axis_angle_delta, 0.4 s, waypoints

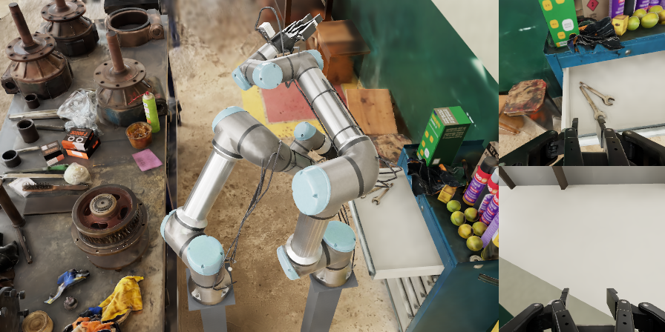R 485 -206 1403, 42 -83 37, -87 -25 43, 56. L 425 -401 754, 2 -68 -73, -97 16 -17, 29. Camera -790 202 2138, 67 -10 -73, -15 -99 0

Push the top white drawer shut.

right position: 0.0 0.0 0.0; gripper: 5.6
left position: 0.0 1.9 -8.4; rotation: -0.31 0.56 0.77 11.2; gripper: 2.9
